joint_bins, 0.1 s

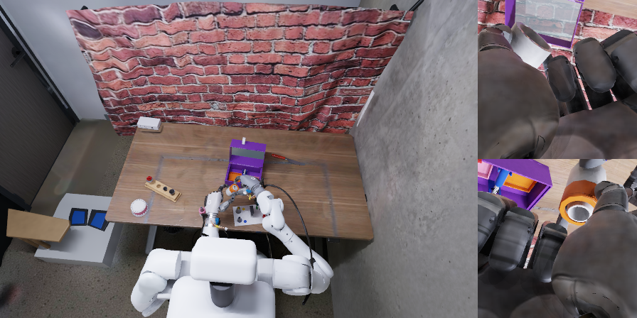R joints -50 -36 -32 -142 -42 -44 45, 457 7 202, 0 45 -89, -99 9 5, 41, tips -63 -139 235, -61 -192 236, -28 -144 134, -8 -148 132, 10 -153 129. L joints 78 25 37 -126 44 29 36, 454 32 168, 65 -50 -57, 73 61 30, 43, tips -70 140 220, -71 195 220, -32 146 135, -10 144 129, 6 152 117. Camera -191 -40 1440, 56 3 -83, 8 -100 2

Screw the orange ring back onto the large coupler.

127 128 129 128 130 129 128 162 128 129 128 128 127 128 128 128 128 128 128 128 128 128 128 128 128 128 128 128 128 128 0 128 128 128 128 128 128 128 128 128 128 128 128 128 128 128
